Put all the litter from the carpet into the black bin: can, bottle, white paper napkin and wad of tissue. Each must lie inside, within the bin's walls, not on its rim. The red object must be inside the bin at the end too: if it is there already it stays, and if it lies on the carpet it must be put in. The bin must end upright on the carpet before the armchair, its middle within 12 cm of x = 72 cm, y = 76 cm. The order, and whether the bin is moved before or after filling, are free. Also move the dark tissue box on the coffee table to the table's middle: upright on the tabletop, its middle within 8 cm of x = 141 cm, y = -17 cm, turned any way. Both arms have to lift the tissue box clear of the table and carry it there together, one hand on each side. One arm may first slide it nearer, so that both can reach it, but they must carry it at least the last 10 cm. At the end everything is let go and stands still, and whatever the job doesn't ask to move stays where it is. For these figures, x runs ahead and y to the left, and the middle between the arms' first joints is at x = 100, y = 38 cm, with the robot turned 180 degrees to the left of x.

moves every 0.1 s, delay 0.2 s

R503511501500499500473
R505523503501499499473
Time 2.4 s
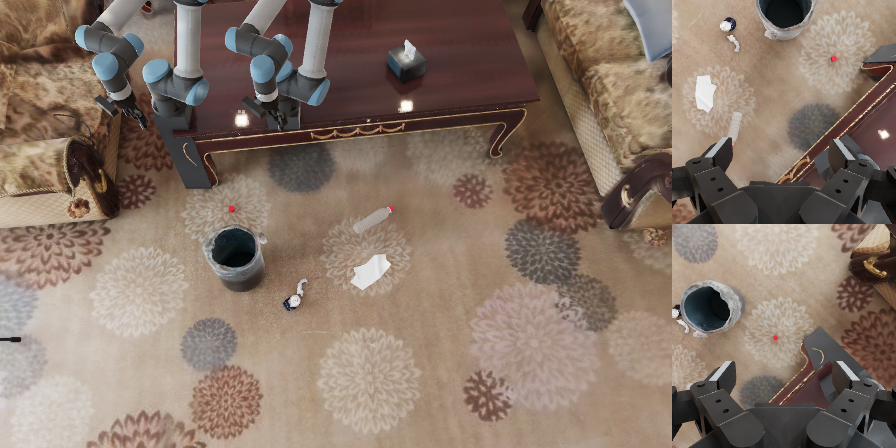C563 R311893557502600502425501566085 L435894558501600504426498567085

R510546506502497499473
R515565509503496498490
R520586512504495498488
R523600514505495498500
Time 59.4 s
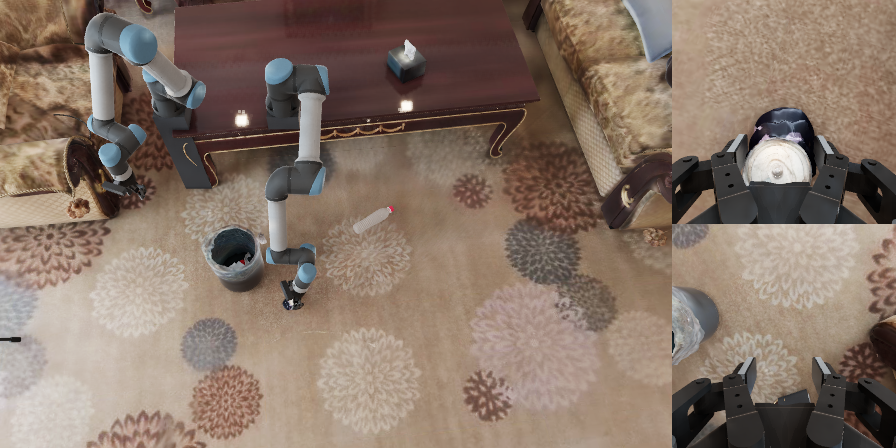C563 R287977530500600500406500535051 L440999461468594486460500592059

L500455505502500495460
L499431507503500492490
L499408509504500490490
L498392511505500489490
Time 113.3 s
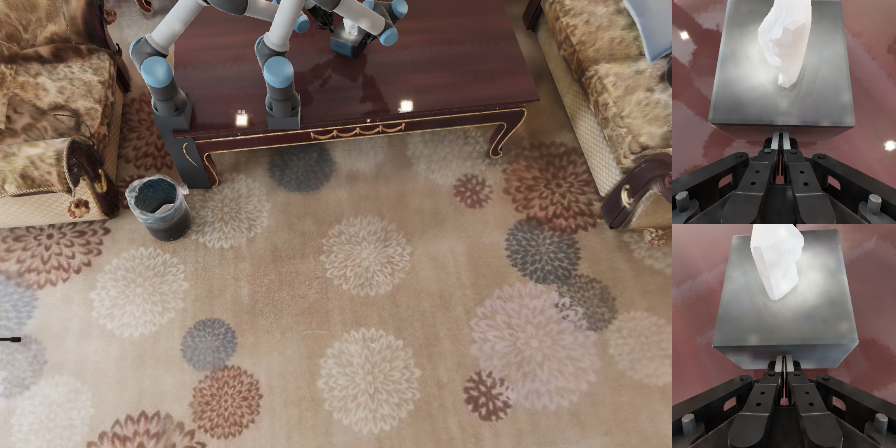C563 R492963750559577477454508412002 L529961730456587524547500588001

R505507496 L497510500
R505506496 L497510500
R505505496 L497509500
R505504496 L497508500
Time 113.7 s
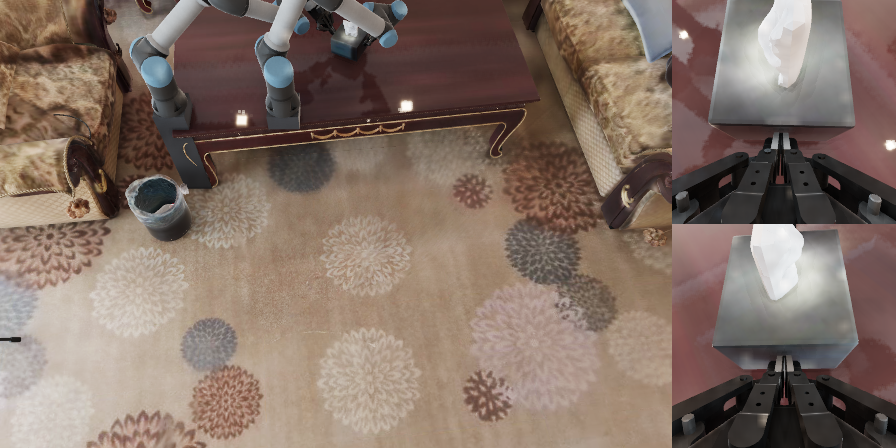C563 R492965750559577477454509412002 L529963730456587524547500588001

R505503496 L497507500
R505503496 L497507500
R505502496 L497506500
R505502496 L497506500
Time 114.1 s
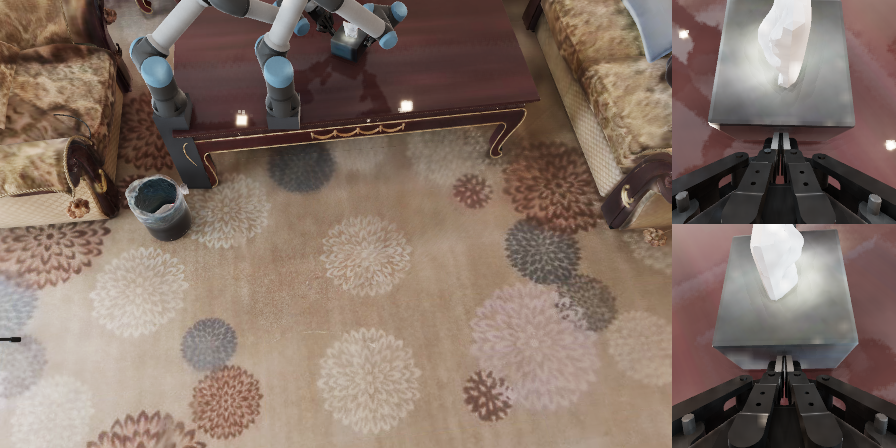C563 R492967750559577477454509412002 L529965730456587524547500588001

R505502496 L497506500
R505502496 L497505500
R505502497 L497505500
R505501497 L497505500
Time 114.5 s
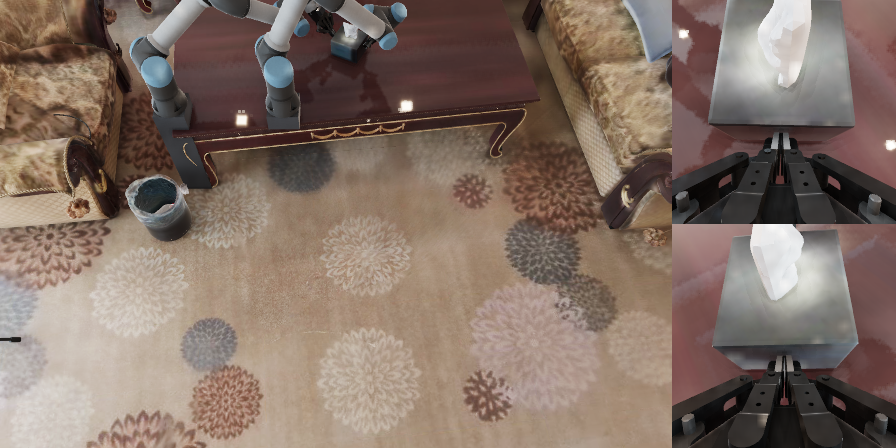C563 R492968750559577477454509412002 L529966730456587524547500588001

R505501497 L497505500
R505501497 L497505500
R505501497 L497505500
R505501497 L497506500
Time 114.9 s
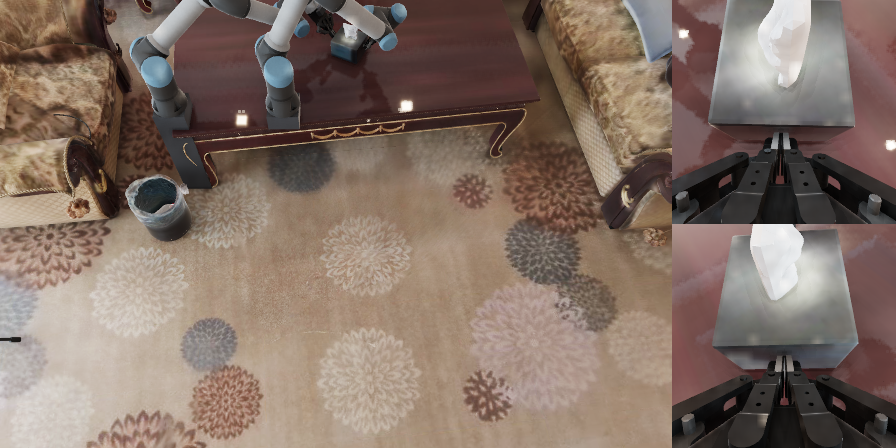C563 R492969750559577476454508412002 L529967730456587523547500588001

R505500497 L497505500
R505499497 L497504500
R505499497 L497503500
R504499497 L497502500
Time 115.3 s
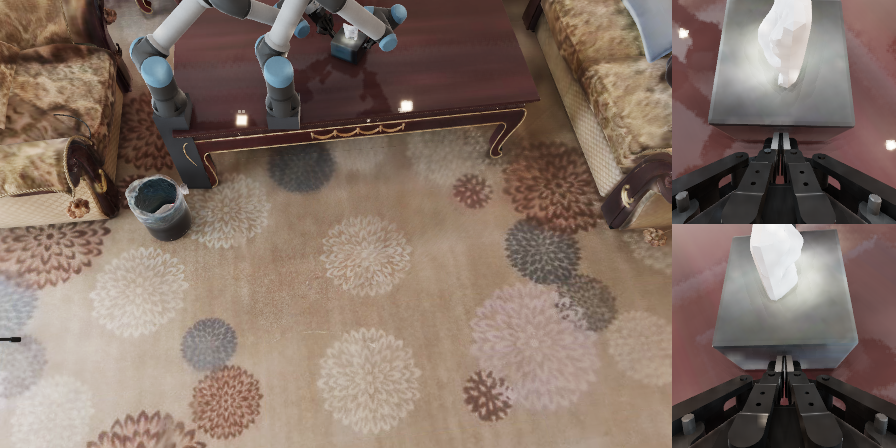C563 R492970750559577477454509412002 L530968730456587524547500588001

R504499496 L496501500
R504499496 L496501500
R504499497 L496501500
R504499496 L496501500
R504499496 L496501500
R504499496 L496501500
R504499496 L496501500
R504499496 L496501500
R504499496 L496501500
R497499500500500499540 L504501497500500501540
R489498504500500499540 L511500493500500501540
R479481509500500500540 L521484488500500501540
